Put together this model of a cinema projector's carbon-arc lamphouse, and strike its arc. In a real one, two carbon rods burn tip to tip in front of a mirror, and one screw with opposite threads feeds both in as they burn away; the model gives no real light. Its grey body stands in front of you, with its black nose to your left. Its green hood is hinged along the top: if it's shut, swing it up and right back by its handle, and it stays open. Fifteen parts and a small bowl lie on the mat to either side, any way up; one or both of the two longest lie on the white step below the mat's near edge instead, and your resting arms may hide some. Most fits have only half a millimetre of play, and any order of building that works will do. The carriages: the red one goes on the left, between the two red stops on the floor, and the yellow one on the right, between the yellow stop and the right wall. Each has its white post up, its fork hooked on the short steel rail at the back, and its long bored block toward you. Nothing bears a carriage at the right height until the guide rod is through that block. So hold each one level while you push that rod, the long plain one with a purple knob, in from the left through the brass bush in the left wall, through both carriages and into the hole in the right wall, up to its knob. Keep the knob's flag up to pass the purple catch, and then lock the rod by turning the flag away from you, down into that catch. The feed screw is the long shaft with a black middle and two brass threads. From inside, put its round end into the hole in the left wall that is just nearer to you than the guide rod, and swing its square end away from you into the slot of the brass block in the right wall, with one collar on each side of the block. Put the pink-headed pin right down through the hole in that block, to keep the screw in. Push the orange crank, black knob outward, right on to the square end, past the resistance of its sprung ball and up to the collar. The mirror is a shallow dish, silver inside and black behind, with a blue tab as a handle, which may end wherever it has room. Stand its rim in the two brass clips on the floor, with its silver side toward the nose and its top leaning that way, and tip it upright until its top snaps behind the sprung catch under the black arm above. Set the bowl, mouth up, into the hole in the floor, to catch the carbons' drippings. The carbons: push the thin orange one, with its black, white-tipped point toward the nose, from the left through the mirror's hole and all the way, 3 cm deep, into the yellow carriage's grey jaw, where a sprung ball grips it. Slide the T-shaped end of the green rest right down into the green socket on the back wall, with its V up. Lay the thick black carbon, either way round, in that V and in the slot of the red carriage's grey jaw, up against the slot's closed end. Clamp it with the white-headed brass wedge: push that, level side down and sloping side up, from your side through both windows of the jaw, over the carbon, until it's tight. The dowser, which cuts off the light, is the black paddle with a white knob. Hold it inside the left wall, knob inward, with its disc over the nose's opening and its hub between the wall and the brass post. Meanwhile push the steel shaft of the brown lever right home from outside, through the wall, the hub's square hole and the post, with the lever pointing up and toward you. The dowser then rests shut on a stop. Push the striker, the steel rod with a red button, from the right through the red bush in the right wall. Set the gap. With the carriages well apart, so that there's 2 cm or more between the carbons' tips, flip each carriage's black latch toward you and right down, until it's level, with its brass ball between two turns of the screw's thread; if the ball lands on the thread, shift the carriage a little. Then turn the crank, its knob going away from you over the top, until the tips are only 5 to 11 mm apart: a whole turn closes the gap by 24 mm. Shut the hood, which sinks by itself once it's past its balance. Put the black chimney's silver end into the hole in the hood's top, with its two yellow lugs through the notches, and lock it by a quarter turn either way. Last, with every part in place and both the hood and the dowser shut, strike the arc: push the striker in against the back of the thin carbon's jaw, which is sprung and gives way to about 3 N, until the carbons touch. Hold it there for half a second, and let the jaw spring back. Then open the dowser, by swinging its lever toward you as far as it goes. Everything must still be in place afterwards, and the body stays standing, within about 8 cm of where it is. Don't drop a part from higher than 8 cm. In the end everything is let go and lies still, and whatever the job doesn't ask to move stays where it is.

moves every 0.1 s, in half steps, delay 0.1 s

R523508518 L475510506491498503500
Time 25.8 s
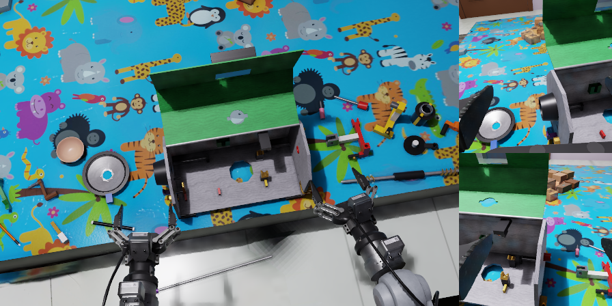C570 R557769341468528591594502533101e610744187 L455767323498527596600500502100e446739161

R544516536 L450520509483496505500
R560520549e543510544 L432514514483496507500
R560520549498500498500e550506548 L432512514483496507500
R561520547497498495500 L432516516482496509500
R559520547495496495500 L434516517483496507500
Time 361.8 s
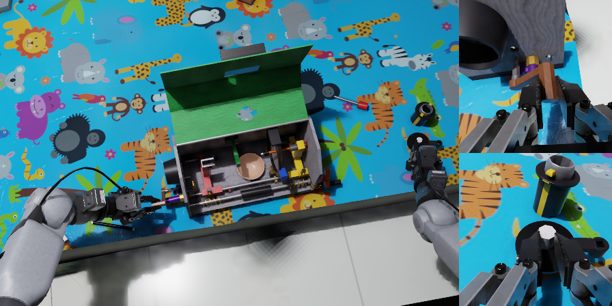C570 R636832387516549586598486490016e642734256 L455820334568570521519511402015e402722238

R501488447495498515490
R501492447495500517490
R499492439495502526490
R504496432494502523490
R478490443494502523490
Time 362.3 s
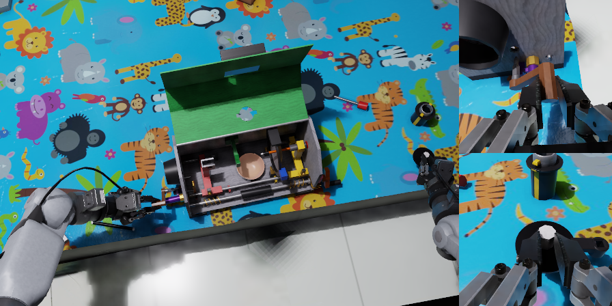C570 R638831371507556582599505488016e651724248 L455820334568570521519511402015e402722238

R449480454494500525490e520472469
R440478463495500526490e515478472
R441478467494502525490
R436476470494502523490
R432472474496500524490
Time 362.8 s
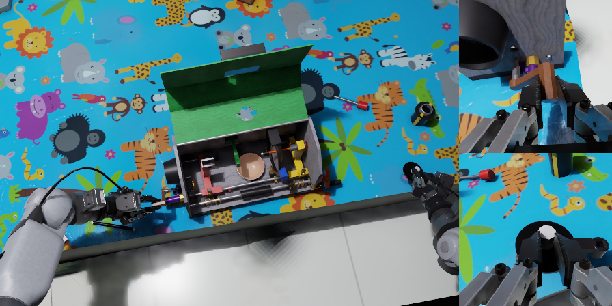C570 R624826362496561579596526485016e656717243 L455820334568570521519511402015e402722238

R453482481497500516490
R457482480497500516490
R445478476494502521490
R434474472494500523490
R453482481497500516490
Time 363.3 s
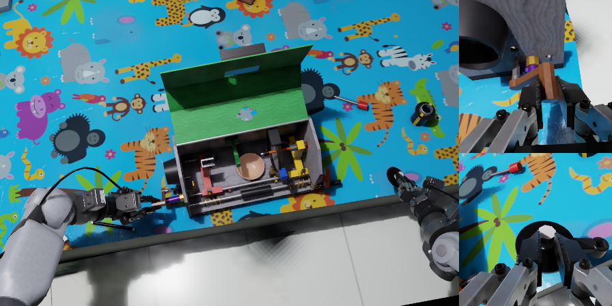C570 R612822356486563577590540483016e658714241 L455820334568570521519511402015e402722238

R455484480497500516490e501498484
R444478474494502521490
R432474470494502525490
R455482480497500516490
R457484480495500515490
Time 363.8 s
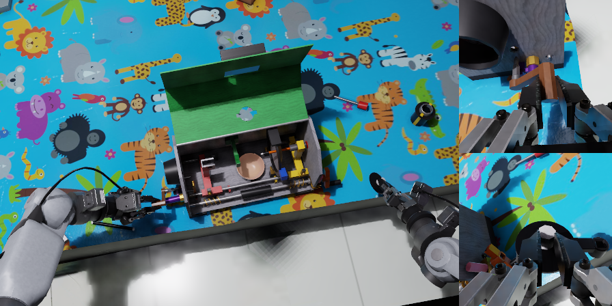C570 R599817351476562575581555480016e659712238 L455820334568570521519511402015e402722238

R445478476494502521490
R432472472495500526490
R455484480497500516490
R455484480495500515490e497508483
R443478476494502521490
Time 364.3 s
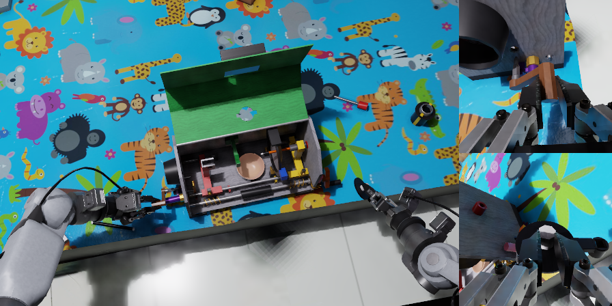C570 R587813345467561572571566477016e659712236 L455820334568570521519511402015e402722238

R434474470494502525490
R455484480495500515490
R455484480497500516490
R443478478494502521490
R432476470494502525490
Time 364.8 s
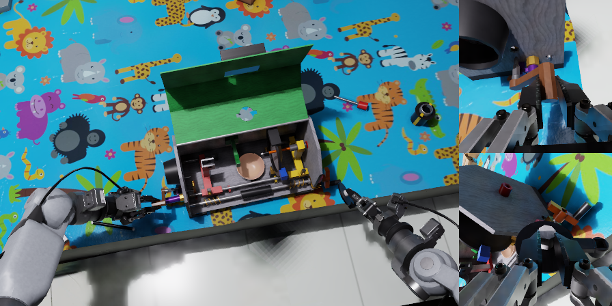C570 R572808339457557570556578471016e657715232 L455820334568570521519511402015e402722238

R456482482497500516490
R452492494495500515490
R436494505494502521490e471552483
R426492507494502525490e463564481
R456494508497502516490
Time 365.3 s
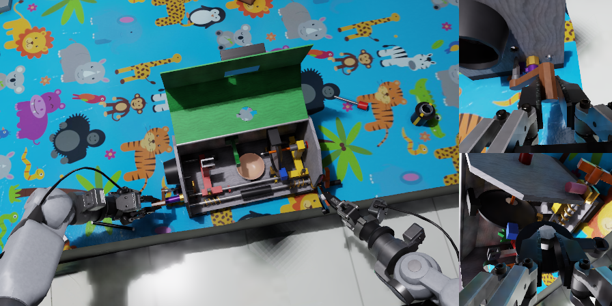C570 R558805337448552568543584468016e653722229 L455820334568570521519511402015e402722238

R457492511497502516490
R440494508494502521490
R426492507494502525490
R452494508497502516490
R454496508498502512490
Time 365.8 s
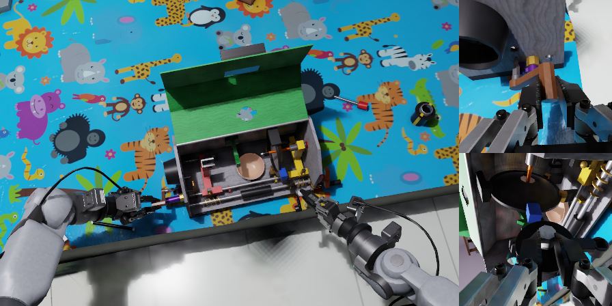C570 R542803339440545567526589463016e645734227 L455820334568570521519511402015e402722238

R440496508497502516490
R426492507495502519490
R450494505496500513490
R450494507499500508490
R440496508499502508490
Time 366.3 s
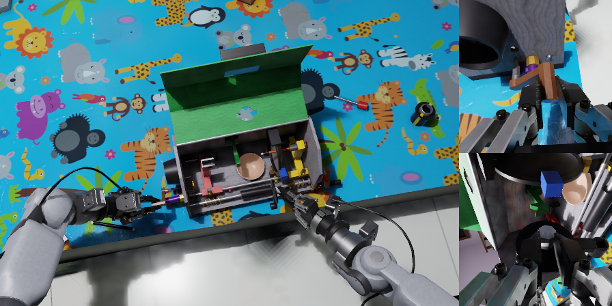C570 R528803340436540566515590460016e636743228 L455820334568570521519511402015e402722238

R424492507498500510490
R452496506
R454496508e460530499
R442496508e447536501
R425490509499502504490
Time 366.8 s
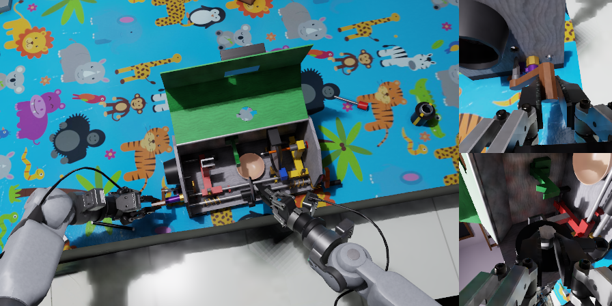C570 R514802341435538566512591459016e627751230 L455820334568570521519511402015e402722238

R452494508
R450496505
R441498510
R423490509
R450494505
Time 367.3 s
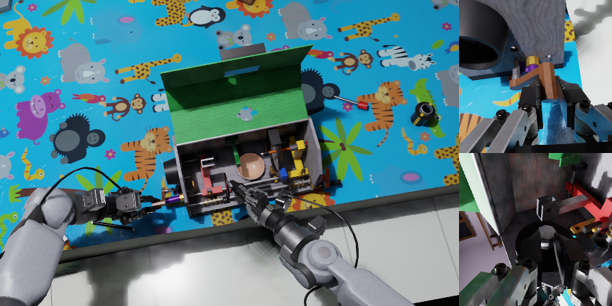C570 R496800343435537566510591459016e613758233 L455820334568570521519511402015e402722238

R453502514
R445510525
R436508527
R458508519
R472512521
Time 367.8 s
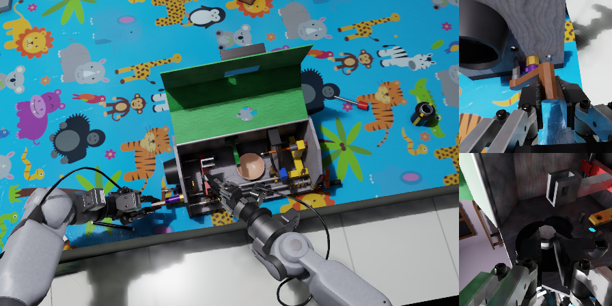C570 R484801347434537566510591459016e603762239 L455820334568570521519511402015e402722238

R475516526
R477514526
R480510519e490500533
R485508516e498498534
R489506514
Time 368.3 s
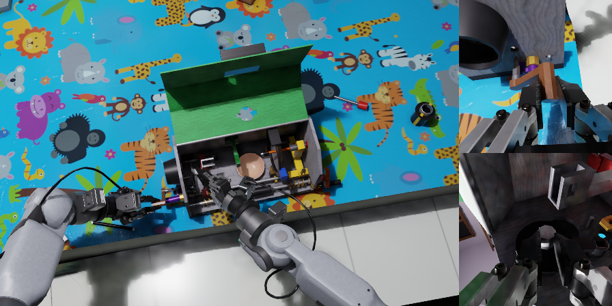C570 R478804352435537566510591459016e597764244 L455820334568570521519511402015e402722238

R492508513
R490506510
R490504510e498496524
R490504510e501496529
R494504509
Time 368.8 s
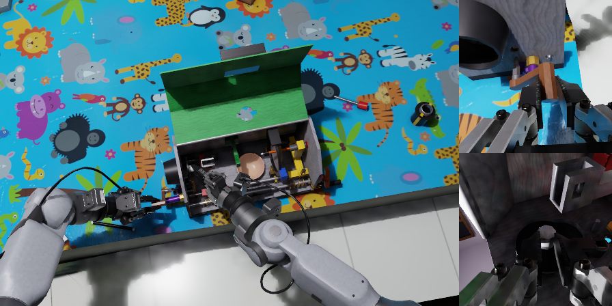C570 R475805355435537566510591459016e595763249 L455820334568570521519511402015e402722238

R499502504
hold
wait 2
R500506502
R500510502
R500512500
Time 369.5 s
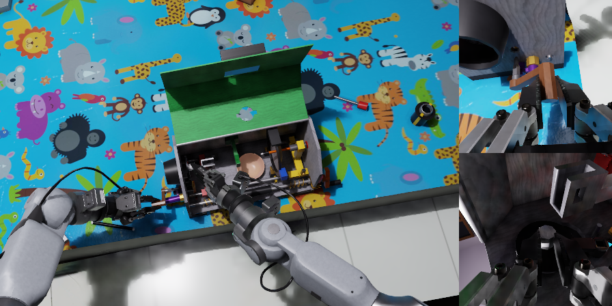C570 R475807356435537566510591459016e595763252 L455820334568570521519511402015e402722238

R498512500e507496516
R496514499498498500490e507494519
R498512500
R500512500
R500514500
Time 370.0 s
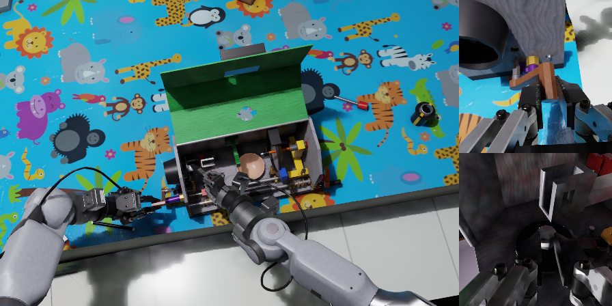C570 R475809356435538566511590459016e596762254 L455820334568570521519511402015e402722238

R500512500
R500512500e506496513
R500514500e507494517
R500512498
R500508498
